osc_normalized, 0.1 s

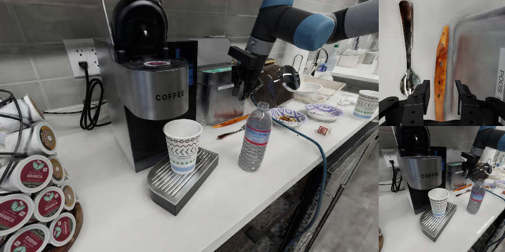R 762 115 142, 26 3 -96, 96 0 26, 28. Camera 333 630 357, 72 -50 -48, -56 -83 1

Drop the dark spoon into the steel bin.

[-0.011, 0.009, -0.033, -0.002, 0.025, -0.001, 0.35]
